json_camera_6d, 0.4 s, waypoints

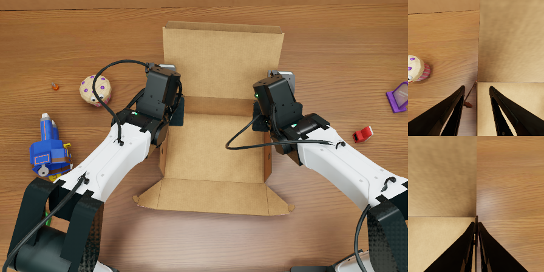R 158 -65 878, 3 -30 95, 100 5 -2, 5. L -91 -81 881, 3 -30 95, 100 6 -2, 39. Camera 902, 0 -35 -94
{"right": {"position": [0.158, -0.065, 0.878], "rotation": [0.043, -0.953, -0.299, 0.998, 0.051, -0.020], "gripper": 0.005}, "left": {"position": [-0.091, -0.081, 0.881], "rotation": [0.053, -0.952, -0.303, 0.998, 0.060, -0.016], "gripper": 0.039}}

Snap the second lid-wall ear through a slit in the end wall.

{"right": {"position": [0.158, -0.065, 0.878], "rotation": [0.042, -0.953, -0.299, 0.999, 0.050, -0.020], "gripper": 0.000}, "left": {"position": [-0.091, -0.079, 0.883], "rotation": [0.054, -0.953, -0.299, 0.998, 0.061, -0.013], "gripper": 0.021}}
